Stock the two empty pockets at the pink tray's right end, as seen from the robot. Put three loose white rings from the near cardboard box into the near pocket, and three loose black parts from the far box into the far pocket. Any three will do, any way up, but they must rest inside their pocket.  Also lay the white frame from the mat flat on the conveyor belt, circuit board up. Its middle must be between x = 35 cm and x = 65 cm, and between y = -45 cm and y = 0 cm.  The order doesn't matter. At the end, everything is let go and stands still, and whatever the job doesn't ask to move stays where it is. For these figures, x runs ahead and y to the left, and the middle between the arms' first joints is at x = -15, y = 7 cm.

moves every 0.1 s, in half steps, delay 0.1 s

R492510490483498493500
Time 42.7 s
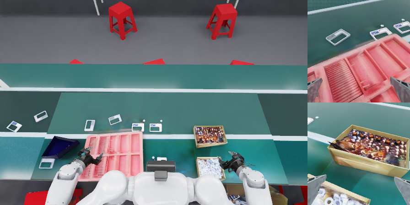C558 R606788335472560575594501535082e600717221 L406786342533560573591501459083e399702233

R484518478463498485500
R475518477452494478500
R473518477446492478500
R473516477444490477500
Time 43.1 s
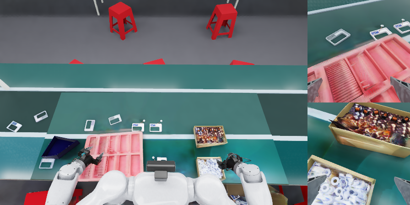C558 R604793330480581555594500534082e604712224 L406786342533560573591501459083e399702233

R472516480445490476500
R471516482453490480500
R471516484458490482500
R481510494478494491500e534460569
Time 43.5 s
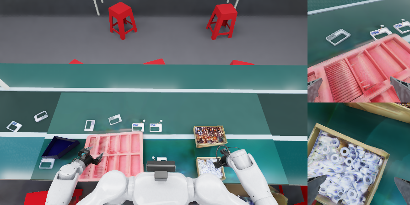C558 R600796325492598520593500537082e614708237 L406786342533560573591501459083e399702233

R487510494490494497500
R498504494
hold
hold
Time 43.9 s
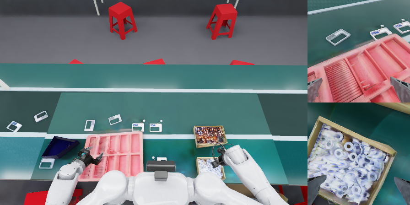C558 R598798324494599513592500540082e618704245 L406786342533560573591501459083e399702233

hold
R486514503495488497485
R470528504492476496485
R451542506487462494464
R444552504484454491471
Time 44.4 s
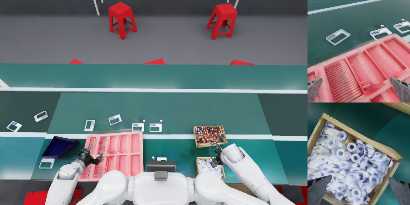C558 R595801325496600509587499550062e620705251 L406786342533560573591501459083e399702233

R449546505485462492472
R457542498488474496487
R478528491491486499494
R492514488494496500500
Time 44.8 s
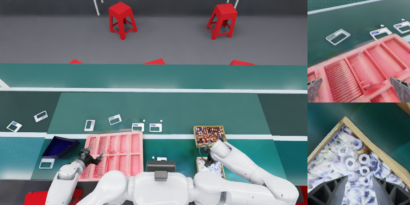C558 R586808327500600502573499568029e623705268 L406786342533560573591501459083e399702233

R501504496
hold
hold
hold
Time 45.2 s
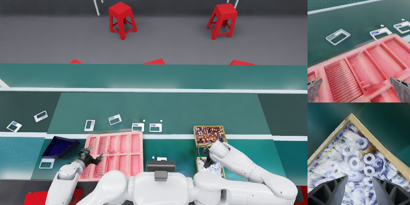C558 R586809326500600500573500569029e624705270 L406786342533560573591501459083e399702233

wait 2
R487510500500478500500
R477522501500456500500
R464528500499444503500
R464528500499440503500
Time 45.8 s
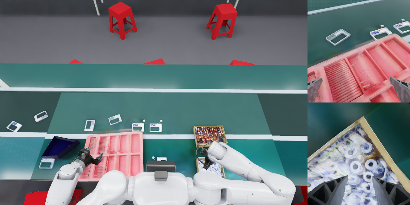C558 R583812326501600500556499583029e624707272 L406786342533560573591501459083e399702233

R468532498499444503500
R472536499499448503500
R482536498499470503500
R490534495499492503500
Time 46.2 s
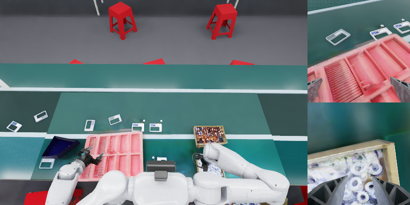C558 R578819326500600500520500598029e624714277 L406786342533560573591501459083e399702233

R497526499
R499518498
R500510500
R499506498
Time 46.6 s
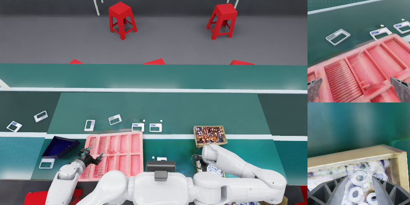C558 R578822326500600500520500598029e624716278 L406786342533560573591501459083e399702233

R500504500500500500481
R500502500500500500481
R501502504500500500488
R501502504500500500491
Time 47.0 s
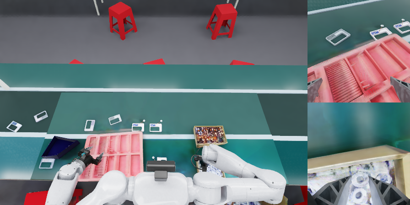C558 R577823325499600499520501598020e624717278 L406786342533560573591501459083e399702233

R501500504502500499491
R501500504502500499491
R501486504
R501472504
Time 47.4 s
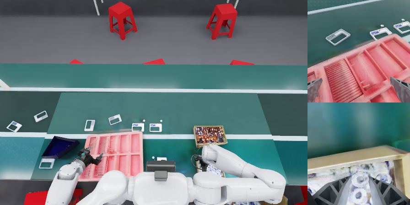C558 R577823326499600500520501598020e624716278 L406786342533560573591501459083e399702233

R499444504
R499424504
R481434513
R464454519
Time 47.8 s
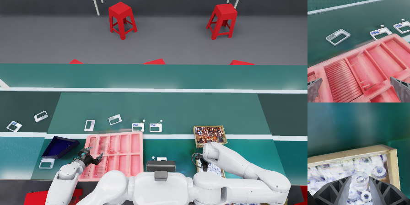C558 R576812326500600499520501598020e624712276 L406786342533560573591501459083e399702233

R467478513
R484492508
hold
hold
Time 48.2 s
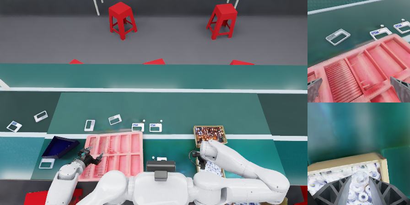C558 R572808327500600500520500598020e624714277 L406786342533560573591501459083e399702233

hold
R477498514502500506490
R456498526502500512490
R424500536505502520490
R400500540506504523490
R377500531505504521490
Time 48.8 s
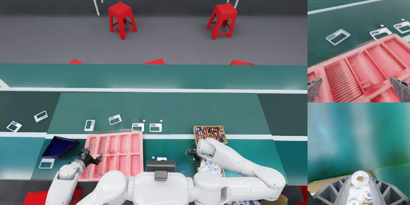C558 R561808332490599502521501598020e623719282 L406786342533560573591501459083e399702233

R364498523506506519490
R354498505503504514490
R362494504504504501490e435438682
R358492499506506492490e407454694
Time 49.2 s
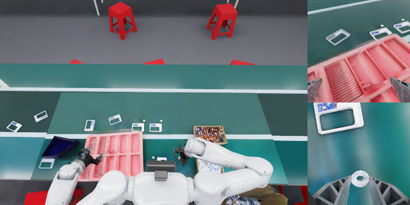C558 R536809334476597503526503596020e618725297 L406786342533560573591501459083e399702233

R349496486504504488490e380486688
R341502467502504487490e353508678
R332504453502504489490e326516666
R327504445500502487490e298510651
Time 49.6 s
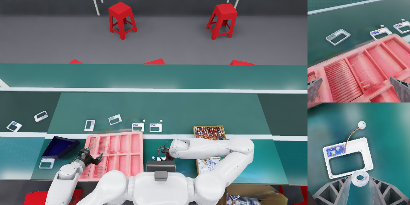C558 R512807333477597506533502595020e602723322 L406786342533560573591501459083e399702233

R328502442500500487490e282502622
R342502450499500484490e280492585
R361502456496498482490
R385504471496498482490
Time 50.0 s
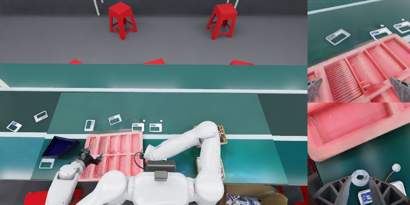C558 R483809323488599504537501593020e565724343 L406786342533560573591501459083e399702233

R400506473494500483490
R428512482496500487490e392484492
R449518488497498492490e422488488
R478514497
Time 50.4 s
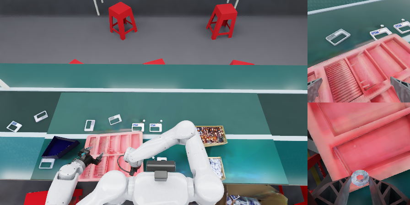C558 R466810319498600500537501593019e540722343 L406786342533560573591501459083e399702233

R493506498
hold
hold
hold
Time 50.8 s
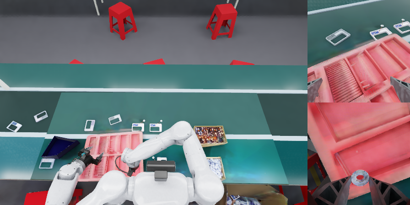C558 R464811318499600500537500593019e536722343 L406786342533560573591501459083e399702233

R496522501
R492540503
R496554499
R499558496
R501548496
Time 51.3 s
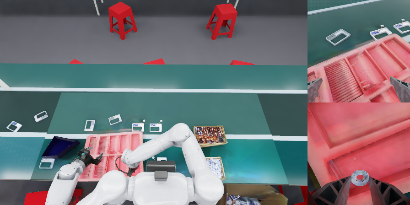C558 R463819319499600500537500593019e534726341 L406786342533560573591501459083e399702233

R501534496e489512493
R499516498500500500514e490500497
R501504502502500499510
R499498503502500499506
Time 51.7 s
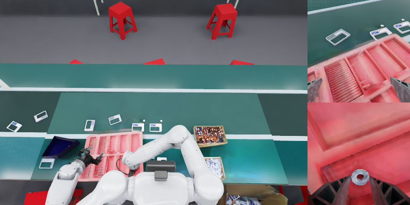C558 R463825319500600500537500593030e533729340 L406786342533560573591501459083e399702233

R500500500
hold
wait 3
R500478500
R500456500
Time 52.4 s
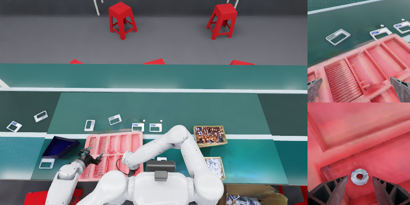C558 R464825319500600500537500593029e533728341 L406786342533560573591501459083e399702233

R520434508501502502500
R546424516
R587440526501514502500
R614458531501522502500
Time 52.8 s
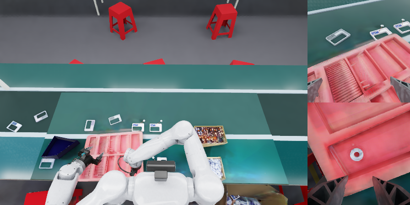C558 R470813319500600500539500592029e540720343 L406786342533560573591501459083e399702233

R632480535500528500500e627454508
R634492535501530497500e631460494
R636496534501530497500
R635498530500532500500
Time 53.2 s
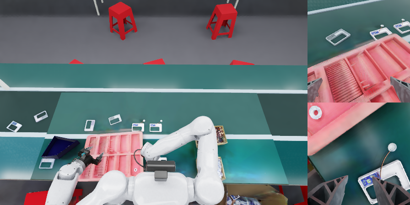C558 R495809325500600500555500584029e564713344 L406786342533560573591501459083e399702233

R636498528498534501500
R638498527498532501500
R637498523500532500500
R637498519500534500500
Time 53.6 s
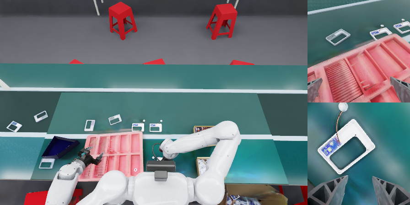C558 R521809331500600500571500571029e592709333 L406786342533560573591501459083e399702233

R637498513498534501500
R636498509500534500500
R637498498500534500500e588494354
R635498486499534503500e575506340
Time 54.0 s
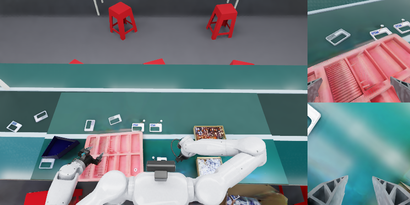C558 R548809333501600500584499555029e613708310 L406786342533560573591501459083e399702233

R625496477501532502500
R614498468501532502500
R592502465501526504500
R580504469501520504500
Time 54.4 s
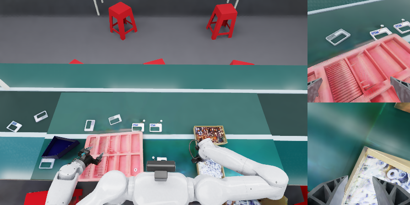C558 R573809328501600500592499539029e624711279 L406786342533560573591501459083e399702233

R559510476499512503500
R555522469496506499500e497478465
R532520470493504498500
R510506486
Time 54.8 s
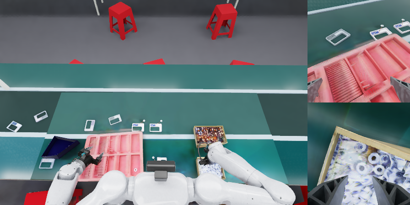C558 R583811325500600501595500532029e623712266 L406786342533560573591501459083e399702233

hold
hold
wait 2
R502520499500506500500
R502542499500510500500
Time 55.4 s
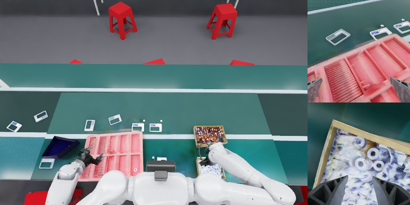C558 R584812324500600500595500531029e623712266 L406786342533560573591501459083e399702233

R500550494498510501500
R498548494498510501500
R499540496498506501500
R499534496
